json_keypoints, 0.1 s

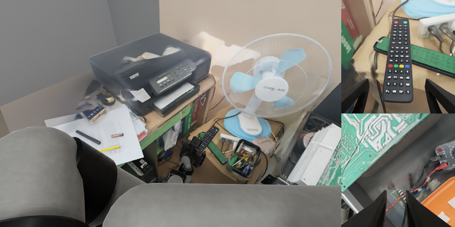R 130 -564 151, 50 5 -87, 10 -100 0, 24. L 508 -89 -146, 74 -54 -40, -59 -81 -1, 70. Base. Camera 58 59 594, 68 -1 -73, 1 -100 2
{"right": {"points": [70.1, -569.9, 254.9, 127.6, -542.7, 150.9, 132.0, -586.1, 151.1]}, "left": {"points": [418.8, -24.6, -98.2, 481.4, -125.4, -146.6, 534.3, -53.0, -145.9]}, "base": [0.0, 0.0, 0.000]}

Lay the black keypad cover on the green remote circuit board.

{"right": {"points": [69.9, -570.1, 253.9, 127.4, -542.6, 149.9, 131.8, -586.3, 150.0]}, "left": {"points": [416.3, -20.4, -93.8, 478.4, -121.1, -143.3, 531.8, -48.1, -142.3]}}
